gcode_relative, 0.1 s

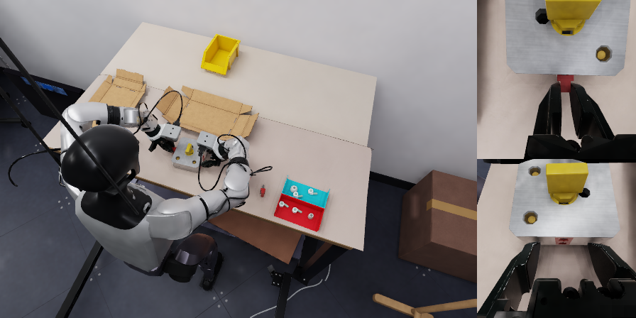R 308 -47 24, -10 66 -75, 99 13 -2, 56. L 290 78 31, 5 -40 -91, -99 -15 1, 10. Camera -145 -360 937, 46 19 -86, 38 -92 0

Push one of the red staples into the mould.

T1 G91 G1 X-0.3 Y-0.3 Z2.6 A0.2 B0.0 C0.1 S56.5
T2 G91 G1 X0.1 Y1.2 Z-1.0 A0.1 B0.3 C0.1 S0.0
